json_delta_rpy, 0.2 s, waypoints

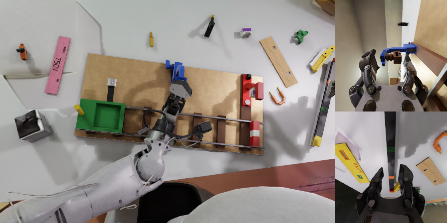R 406 -490 70, -13 5 -99, 39 92 0, 42. L 407 48 112, 92 -38 0, 2 2 -100, 71. Camera 155 195 868, 23 -14 -96, -3 -99 14

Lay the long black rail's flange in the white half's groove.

{"right": {"position": {"x": 0.1, "y": 0.0, "z": 0.0}, "grip": 0.34}, "left": {"position": {"x": -6.0, "y": 2.3, "z": 0.2}, "rotation": {"roll": -0.1, "pitch": -0.2, "yaw": 0.0}}}
